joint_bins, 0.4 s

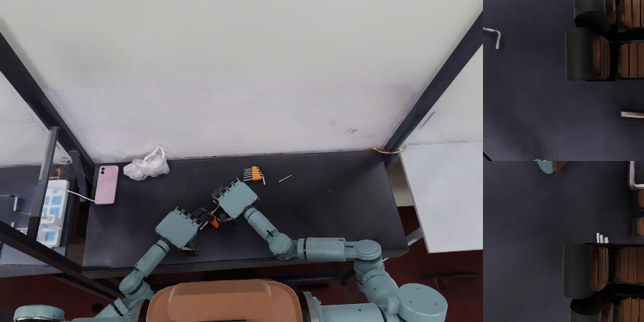R joints 138 -88 -11 70 -37 -43 -86, 413 -14 27, -15 -15 -98, -97 -19 18, 77, tips -75 -64 115, -95 -153 119, -71 -164 116, -14 -82 62, 6 -92 54. L joints -82 -74 -44 105 -140 16 -44, 324 109 22, -17 3 -98, 95 -26 -18, 118, tips -80 58 118, -106 189 104, -82 202 100, -12 82 61, 8 92 53. Camera -28 -20 1284, 45 -3 -89, -5 -100 1

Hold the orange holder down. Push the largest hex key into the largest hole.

126 123 126 128 128 123 126 136 128 128 128 128 128 128 128 128 128 128 128 128 128 128 128 128 128 128 128 128 128 128 203 128 128 128 128 128 128 128 128 128 128 128 128 128 128 128
